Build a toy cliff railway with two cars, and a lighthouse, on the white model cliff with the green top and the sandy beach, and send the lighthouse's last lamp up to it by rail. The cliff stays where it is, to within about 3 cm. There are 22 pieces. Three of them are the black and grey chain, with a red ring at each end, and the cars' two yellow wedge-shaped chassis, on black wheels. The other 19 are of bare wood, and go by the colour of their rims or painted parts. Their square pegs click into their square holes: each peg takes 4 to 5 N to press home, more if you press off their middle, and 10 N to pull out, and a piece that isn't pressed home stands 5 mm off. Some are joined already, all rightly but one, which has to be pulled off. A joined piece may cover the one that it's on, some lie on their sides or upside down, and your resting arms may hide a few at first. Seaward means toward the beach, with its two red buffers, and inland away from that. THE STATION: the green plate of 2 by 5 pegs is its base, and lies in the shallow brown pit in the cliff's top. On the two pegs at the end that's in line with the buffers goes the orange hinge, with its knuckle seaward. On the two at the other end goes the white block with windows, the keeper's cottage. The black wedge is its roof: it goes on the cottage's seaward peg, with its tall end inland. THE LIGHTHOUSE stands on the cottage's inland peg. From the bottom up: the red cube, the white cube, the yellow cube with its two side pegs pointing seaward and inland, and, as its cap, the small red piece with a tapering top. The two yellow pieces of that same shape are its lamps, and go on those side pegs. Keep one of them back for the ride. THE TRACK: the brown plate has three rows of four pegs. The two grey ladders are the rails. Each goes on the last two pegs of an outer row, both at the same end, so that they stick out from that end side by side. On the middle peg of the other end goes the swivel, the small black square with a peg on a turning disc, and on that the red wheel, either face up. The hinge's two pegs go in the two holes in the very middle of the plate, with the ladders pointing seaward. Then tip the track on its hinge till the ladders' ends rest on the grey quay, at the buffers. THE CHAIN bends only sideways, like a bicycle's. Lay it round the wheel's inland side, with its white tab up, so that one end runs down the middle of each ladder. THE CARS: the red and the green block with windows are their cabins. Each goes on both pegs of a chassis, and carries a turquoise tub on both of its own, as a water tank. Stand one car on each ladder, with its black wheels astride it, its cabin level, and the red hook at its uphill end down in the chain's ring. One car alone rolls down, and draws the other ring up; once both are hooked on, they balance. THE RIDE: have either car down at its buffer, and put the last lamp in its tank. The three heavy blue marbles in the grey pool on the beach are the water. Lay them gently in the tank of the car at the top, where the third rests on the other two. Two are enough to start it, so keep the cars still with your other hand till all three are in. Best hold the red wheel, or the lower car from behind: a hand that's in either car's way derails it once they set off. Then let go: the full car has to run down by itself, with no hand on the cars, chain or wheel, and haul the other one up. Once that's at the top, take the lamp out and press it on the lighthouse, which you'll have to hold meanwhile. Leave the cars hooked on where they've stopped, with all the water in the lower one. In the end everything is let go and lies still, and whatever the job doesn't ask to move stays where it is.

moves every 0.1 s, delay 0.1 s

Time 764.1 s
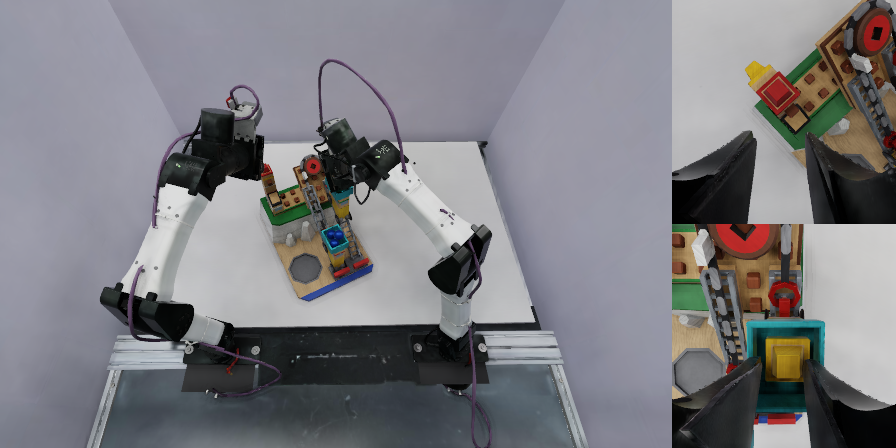C559 R502669389473574562590497543028 L453651388522559578596500473037

R502498501502499502500
R502498501502498502500
R502499500
R502499501
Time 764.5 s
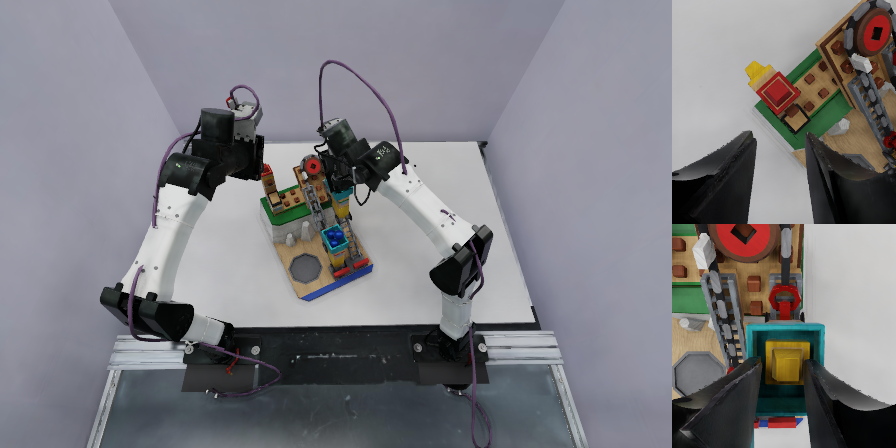C559 R502669389472573563590498543028 L453651388522559577596500473037

R502499500
R502499500
R503499500
R503499500
R503499500
R503499500
R503499500
R502499500
R503499500
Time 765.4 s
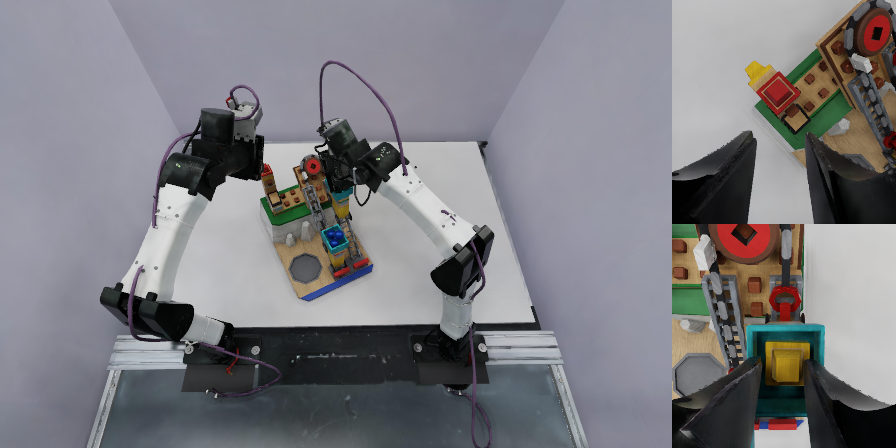C559 R502669389472572563590498543028 L453651388522559578596500473037

R502499500
R502499500
R502499500
R502499500
R502499500
R502499500
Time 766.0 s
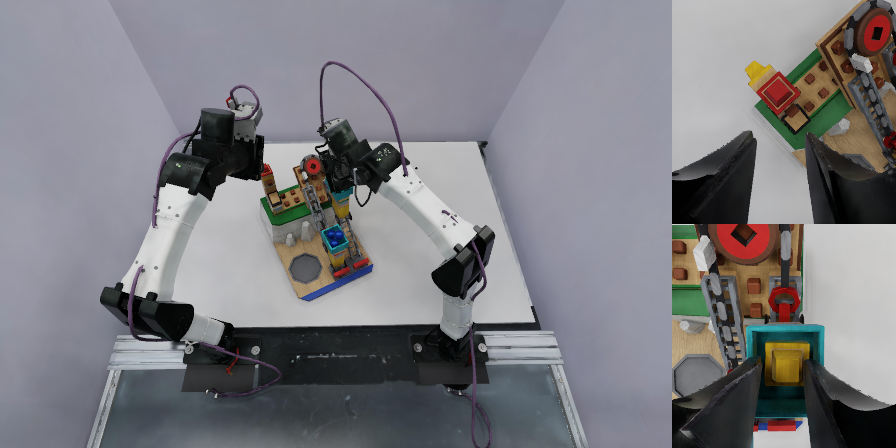C559 R502669389471572564590498543028 L453651388522559577596500473037

R502499499
R502499499
R502499499
R502499499
R502499499
R502499499
